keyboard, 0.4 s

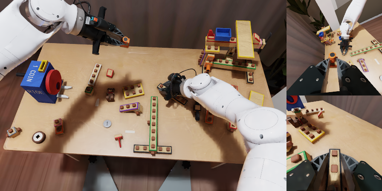R 91 808 476, -56 70 44, 62 0 79, 31. L -72 496 479, 74 64 19, -16 44 -88, 14. Camera 829, 0 88 47, 100 0 0

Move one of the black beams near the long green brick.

R> f5 x31 L> x14
